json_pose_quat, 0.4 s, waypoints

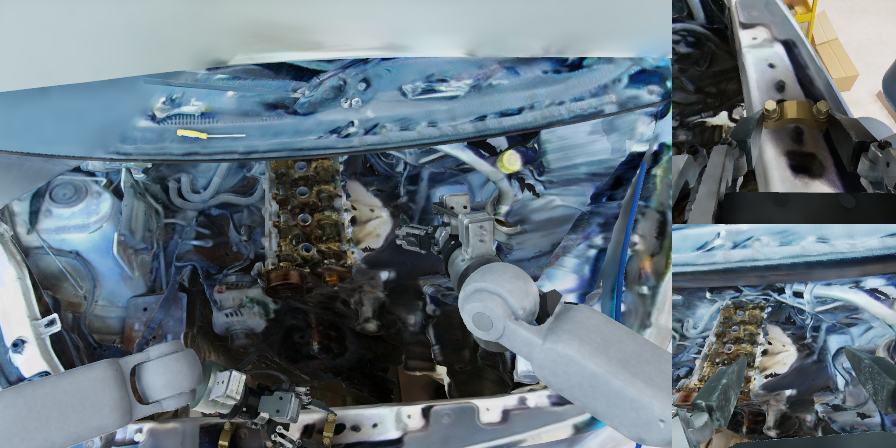R 546 -219 1116, 81 12 -58, 14 -99 -1, 88. L 231 -24 940, -21 -78 -59, -97 26 0, 54. Camera 49 -42 1960, 50 -2 -87, -7 -100 -1
{"right": {"position": [0.546, -0.219, 1.116], "rotation": [0.037, -0.886, -0.060, -0.458], "gripper": 0.088}, "left": {"position": [0.231, -0.024, 0.940], "rotation": [0.360, 0.541, -0.708, 0.277], "gripper": 0.054}}

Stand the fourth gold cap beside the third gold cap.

{"left": {"position": [0.232, -0.024, 0.939], "gripper": 0.078}}
